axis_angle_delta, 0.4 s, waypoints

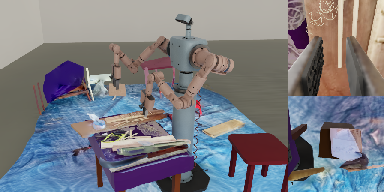R 435 -421 186, 5 0 -100, 1 -100 0, 82. L 311 -42 61, 4 -26 -97, 13 -96 26, 18. Camera 942 1679 882, -32 -88 -34, -94 34 0

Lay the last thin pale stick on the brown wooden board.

left position: 0.0 4.4 6.5; rotation: 0.79 0.04 -0.62 9.6; gripper: 4.0
